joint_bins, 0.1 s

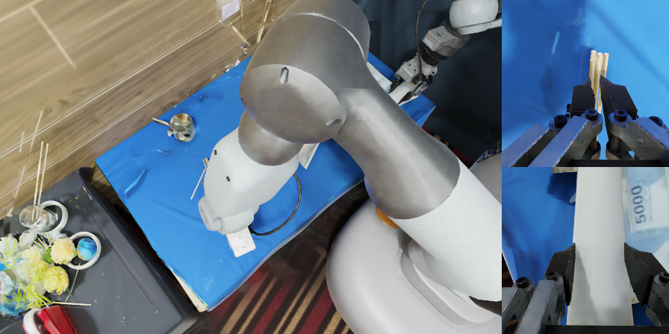R joints 6 11 -64 115 27 -30 -43, 330 -244 40, 7 34 -94, 98 -18 1, 39. L joints 112 73 -10 -112 39 10 -14, 391 358 52, 23 -9 -97, 33 94 -1, 7. Camera 165 466 930, 29 -25 -92, -67 -75 -1

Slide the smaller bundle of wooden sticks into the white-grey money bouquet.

128 128 128 128 128 128 128 88 129 126 130 133 152 134 123 2
